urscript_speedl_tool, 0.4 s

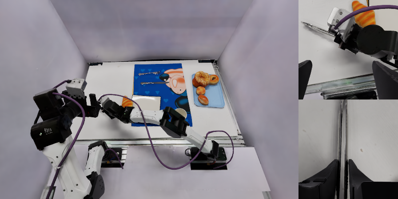R -288 789 379, -72 52 46, 54 0 84, 15. L -282 528 289, 13 58 80, 99 -1 -16, 81. Camera 863, -2 86 51, 100 2 0

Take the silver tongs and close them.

speedl(in_tool([-0.022, -0.001, 0.023, 0.00, 0.00, 0.00]), a=5) # right
rq_move(255) # right
speedl(in_tool([0.000, 0.000, 0.000, 0.00, 0.00, 0.00]), a=5) # left
rq_move(12) # left
